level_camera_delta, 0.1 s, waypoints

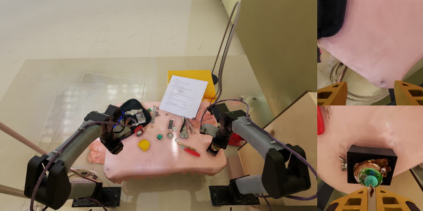R 276 819 336, 0 100 0, 51 0 86, 3. L -222 792 314, 0 100 0, 72 0 -70, 45. Camera 894, -1 82 57, 100 1 0

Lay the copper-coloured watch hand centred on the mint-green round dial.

R502511499499500499497 L500500501501500500501
